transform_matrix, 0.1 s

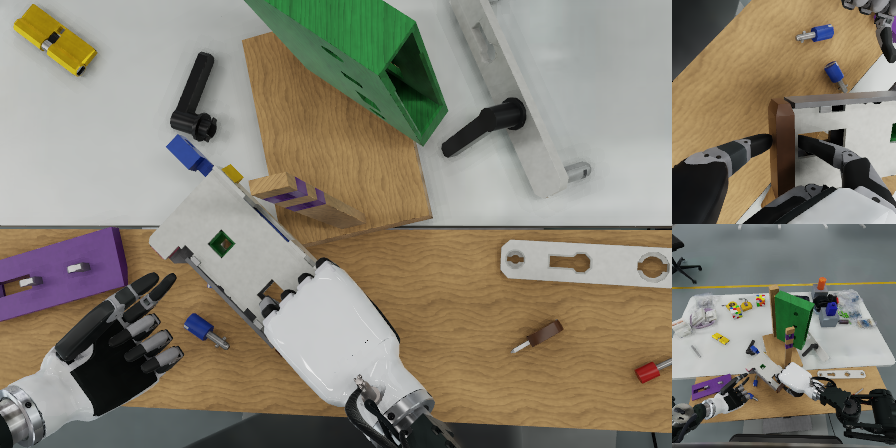R 265 24 113, 8 38 -92, 59 73 35, 18, tips -3 117 203, -4 155 208, -13 120 143, -34 125 144, -52 130 146. L 292 164 118, 83 -56 -1, 3 6 -100, 40, tips 11 105 207, 12 165 213, 20 119 144, 41 125 145, 59 131 146. Camera 317 -162 859, 6 22 -97, 12 -97 -21
right matrix: -0.803 0.591 0.078 0.265 0.572 0.727 0.380 0.024 0.168 0.350 -0.922 0.113; gripper: 0.018; thumb: -0.003 0.117 0.203; index: -0.004 0.155 0.208; middle: -0.013 0.120 0.143; ring: -0.034 0.125 0.144; little: -0.052 0.130 0.146
left matrix: -0.564 0.029 0.825 0.292 -0.823 0.059 -0.565 0.164 -0.066 -0.998 -0.009 0.118; gripper: 0.040; thumb: 0.011 0.105 0.207; index: 0.012 0.165 0.213; middle: 0.020 0.119 0.144; ring: 0.041 0.125 0.145; little: 0.059 0.131 0.146

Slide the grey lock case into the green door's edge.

right matrix: -0.802 0.591 0.079 0.265 0.573 0.726 0.380 0.023 0.167 0.350 -0.922 0.113; gripper: 0.000; thumb: -0.003 0.116 0.203; index: -0.004 0.156 0.208
left matrix: -0.558 0.028 0.829 0.307 -0.827 0.059 -0.559 0.151 -0.065 -0.998 -0.010 0.118; gripper: 0.038; thumb: 0.011 0.104 0.207
